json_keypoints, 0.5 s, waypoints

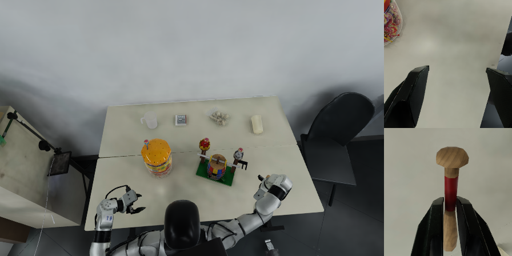R 236 -384 100, 16 3 -99, 67 73 13, 9. L 188 208 135, 28 -72 -64, -93 -38 2, 56. Camera -106 -13 1159, 57 -3 -82, -5 -100 0
{"right": {"points": [216.3, -387.7, 218.8, 225.7, -395.2, 98.5, 245.5, -373.7, 102.3]}, "left": {"points": [153.9, 293.6, 211.8, 152.7, 193.2, 135.9, 223.2, 222.0, 134.8]}}

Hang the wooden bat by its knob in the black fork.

{"right": {"points": [220.1, -385.9, 230.4, 237.4, -354.4, 115.5, 254.2, -345.7, 122.2]}, "left": {"points": [154.1, 293.7, 212.1, 152.4, 193.7, 135.7, 223.2, 222.0, 135.0]}}
